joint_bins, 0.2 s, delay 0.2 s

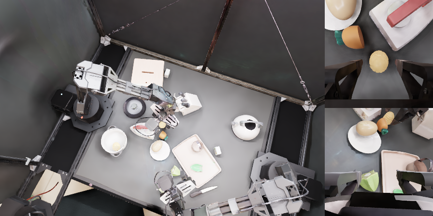R joints 38 32 -7 -46 81 82, -149 -31 99, 65 31 -69, 71 -59 40, 56. L joints 16 19 18 -13 63 134, 60 103 28, -25 8 -96, 39 92 -3, 55. Camera -175 27 1064, 29 10 -95, 34 -94 1

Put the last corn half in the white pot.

128 128 128 128 128 128 255 128 128 128 128 128 129 110
